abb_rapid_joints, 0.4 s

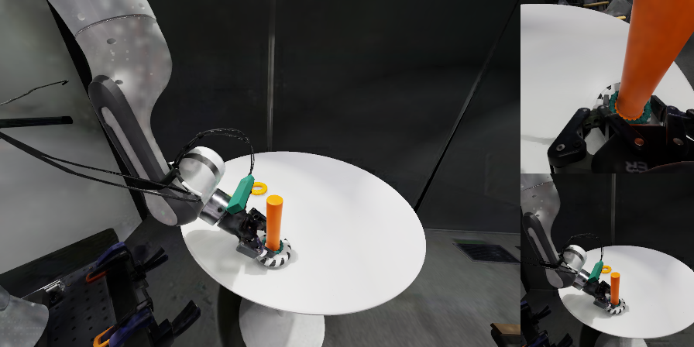R joints -2 29 -8 -136 -126 139 -11, 512 -201 36, 48 -66 -58, -81 -59 0, 65. Camera 251 -420 454, 60 63 -49, 72 -70 -1
MoveAbsJ [-1.7,28.5,-8.3,-135.8,-126.2,139.2,-11.0], vmax, fine, tool0;
g_MoveTo 65.1;

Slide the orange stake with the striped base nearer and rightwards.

MoveAbsJ [-1.7,28.5,-8.2,-135.8,-126.2,139.2,-11.0], vmax, fine, tool0;
g_MoveTo 31.2;
